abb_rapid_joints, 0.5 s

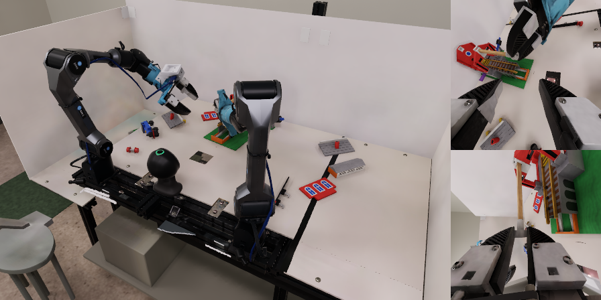R joints 32 94 -42 -30 -32 100, 355 27 295, 62 73 -30, -4 -35 -94, 22. L joints -3 79 -54 -53 56 108, 307 118 318, 33 -67 -66, -94 -22 -25, 69. Camera -543 -509 840, 71 40 -57, 49 -87 0
T_ROB_R: MoveAbsJ [32.2,93.9,-42.3,-29.6,-32.2,99.9], vmax, fine, tool0;
T_ROB_R: g_MoveTo 21.7;
T_ROB_L: MoveAbsJ [-3.1,78.6,-54.0,-53.0,56.1,108.1], vmax, fine, tool0;
T_ROB_L: g_MoveTo 68.8;

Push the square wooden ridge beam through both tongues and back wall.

T_ROB_R: MoveAbsJ [33.2,92.8,-40.8,-28.0,-32.5,98.5], vmax, fine, tool0;
T_ROB_R: g_MoveTo 0.0;
T_ROB_L: g_MoveTo 69.4;
